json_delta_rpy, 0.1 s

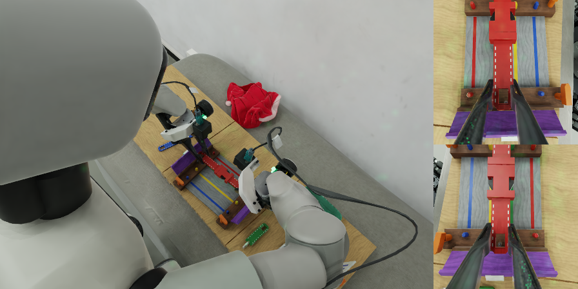R 284 -48 105, -2 66 -75, 100 0 -3, 17. L 282 66 106, 0 -67 -75, -100 -2 1, 18. Camera 22 -224 755, 40 38 -84, 69 -73 0

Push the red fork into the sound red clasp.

{"right": {"position": {"x": 1.2, "y": 0.0, "z": -0.7}, "grip": 0.00}, "left": {"position": {"x": 1.3, "y": -0.4, "z": -0.9}, "rotation": {"roll": -0.4, "pitch": -0.4, "yaw": 0.0}, "grip": 0.00}}
